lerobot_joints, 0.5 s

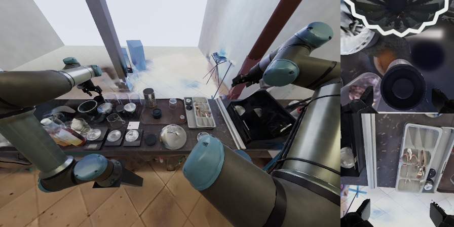R joints 46 -126 110 -95 -71 -41, 377 -443 422, 47 0 -88, -2 100 -1, 88. L joints 103 -64 83 -108 -91 14, 606 662 162, 0 0 -100, 0 100 0, 87. Camera -115 -1 755, 64 -3 -77, -3 -100 2
{"right_j1.pos": 45.7, "right_j2.pos": -126.2, "right_j3.pos": 109.7, "right_j4.pos": -95.1, "right_j5.pos": -71.1, "right_j6.pos": -41.2, "right_grip.pos": 100, "left_j1.pos": 103.1, "left_j2.pos": -64.5, "left_j3.pos": 82.6, "left_j4.pos": -108.3, "left_j5.pos": -90.5, "left_j6.pos": 13.7, "left_grip.pos": 99}

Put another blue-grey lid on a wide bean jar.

{"right_j1.pos": 45.7, "right_j2.pos": -126.2, "right_j3.pos": 109.7, "right_j4.pos": -95.1, "right_j5.pos": -71.1, "right_j6.pos": -41.2, "right_grip.pos": 100, "left_j1.pos": 89.9, "left_j2.pos": -75.9, "left_j3.pos": 92.8, "left_j4.pos": -107.1, "left_j5.pos": -90.6, "left_j6.pos": 0.4, "left_grip.pos": 58}
